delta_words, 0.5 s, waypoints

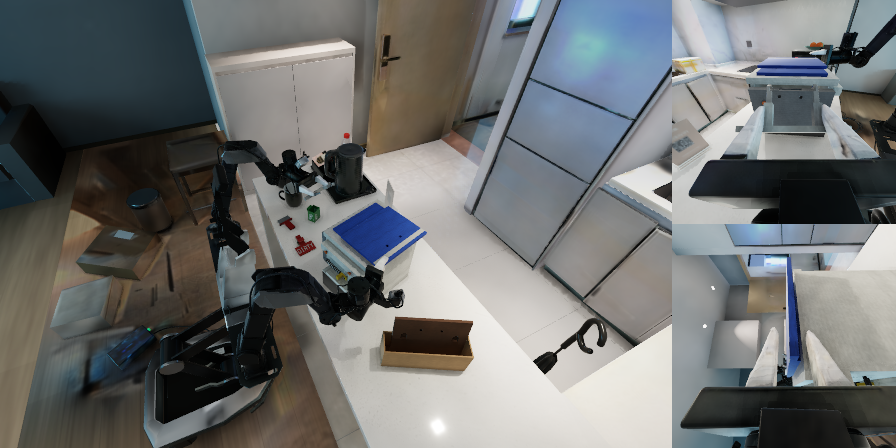R 144 769 604, 50 -1 86, 0 100 1, 36. L -68 772 981, 71 -5 -70, -70 0 -71, 76. Camera 1055, 0 70 71, 100 0 0

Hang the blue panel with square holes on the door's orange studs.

R right 1 away 5 tipaway 0 close 36 L right 0 tipaway 0 close 41
